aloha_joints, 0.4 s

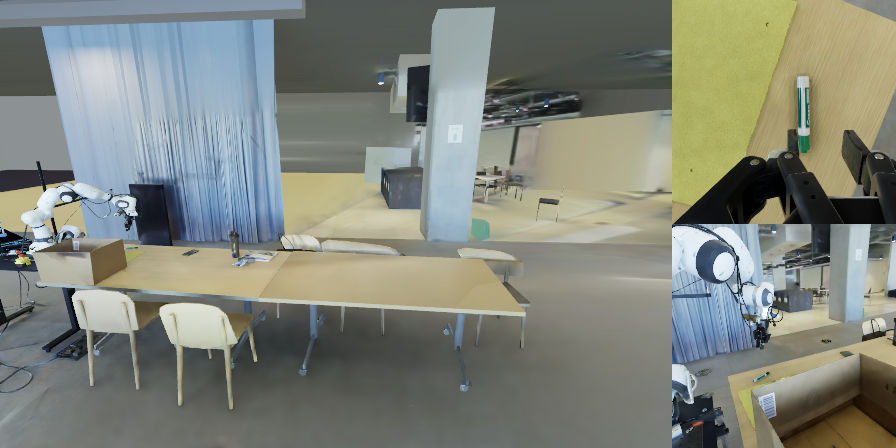R joints 8 41 40 -92 -20 111 31, 470 412 207, -24 -9 -97, -35 94 0, 37. Camera 2949 -2300 1130, -14 95 -27, 99 14 0
[0.132, 0.709, 0.692, -1.610, -0.354, 1.937, 0.544, 0.42]

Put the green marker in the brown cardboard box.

[0.255, 1.001, 0.576, -1.439, -0.421, 2.004, 0.527, 0.42]
